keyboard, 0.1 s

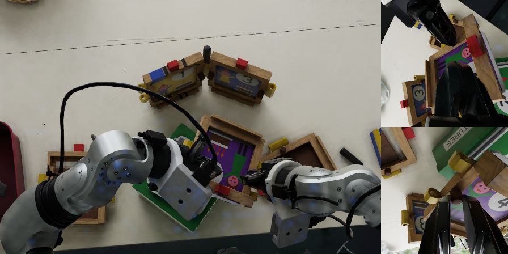R 101 785 148, -36 89 27, -92 -28 -27, 11. L 36 729 145, 75 66 -1, -53 59 -61, 0. Camera 946, 0 96 28, 100 0 0

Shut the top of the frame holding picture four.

R> x11 L> d5 f6 s2 e1
